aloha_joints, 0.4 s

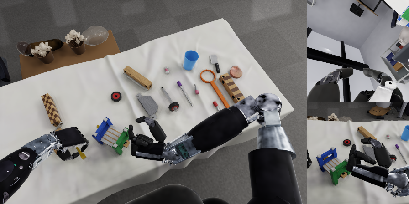R joints -75 -48 83 -123 132 -19 38, 339 -40 201, 92 34 20, -19 83 -53, 18, tips 27 22 142, 16 62 140, 2 26 75, -14 30 76, -32 34 79. L joints -89 55 -109 -79 -5 -24 -10, 373 172 30, -19 -7 -98, 35 -94 -1, 9, tips -15 31 138, -5 65 134, 6 33 70, 22 35 69, 39 39 69. Camera 125 -7 764, 41 -18 -89, -39 -92 1
[-1.556, 0.960, -1.907, -1.381, -0.087, -0.426, -0.169, 0.09, -0.015, 0.031, 0.138, -0.005, 0.065, 0.134, 0.006, 0.033, 0.070, 0.022, 0.035, 0.069, 0.039, 0.039, 0.069, -1.310, -0.840, 1.450, -2.145, 2.307, -0.334, 0.659, 0.18, 0.027, 0.022, 0.142, 0.016, 0.062, 0.140, 0.002, 0.026, 0.075, -0.014, 0.030, 0.076, -0.032, 0.034, 0.079]

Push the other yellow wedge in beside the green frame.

[-1.572, 0.974, -1.901, -1.392, -0.080, -0.430, -0.176, 0.00, -0.015, 0.031, 0.138, -0.005, 0.065, 0.134, 0.006, 0.033, 0.070, 0.022, 0.035, 0.069, 0.039, 0.039, 0.069, -1.310, -0.840, 1.450, -2.145, 2.307, -0.334, 0.659, 0.23, 0.027, 0.023, 0.142, 0.016, 0.062, 0.140, 0.002, 0.026, 0.075, -0.014, 0.030, 0.076, -0.032, 0.034, 0.079]
